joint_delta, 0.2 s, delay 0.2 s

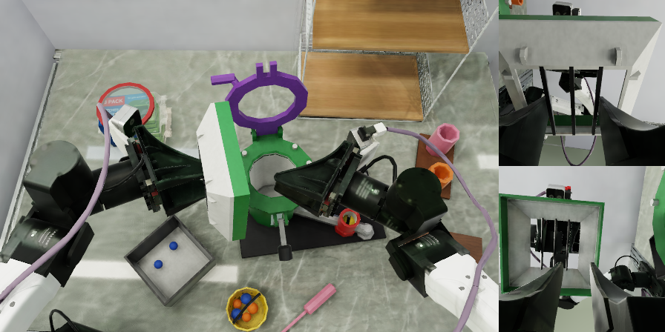R joints 26 72 36 35 -37 90, 264 -29 277, 45 89 -1, -1 -1 -100, 30. L joints -15 58 46 3 49 -86, 245 88 323, 45 -89 -11, 11 -7 99, 50. Camera 6 -4 869, 43 5 -90, 5 -100 -3

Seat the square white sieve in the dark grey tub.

R500503499502502501499 L470483492583465459458
